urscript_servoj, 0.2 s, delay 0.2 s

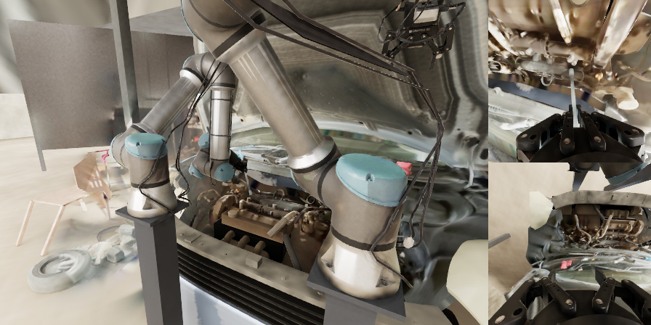R joints 45 -127 109 -94 -71 -41, 372 -362 427, 48 -1 -88, 0 100 -1, 88. L joints 73 -43 138 -237 -87 -23, 566 276 -17, 77 -18 -62, 0 96 -28, 11. Camera -471 -297 346, 84 47 -26, 49 -87 0
servoj([0.7911, -2.2083, 1.9078, -1.6439, -1.2380, -0.7226]) # right
rq_move(0) # right
servoj([1.2693, -0.7583, 2.4130, -4.1334, -1.5160, -0.4077]) # left
rq_move(222) # left

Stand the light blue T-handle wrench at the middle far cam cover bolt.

servoj([1.2683, -0.6936, 2.3985, -4.1905, -1.5419, -0.4407]) # left
rq_move(255) # left
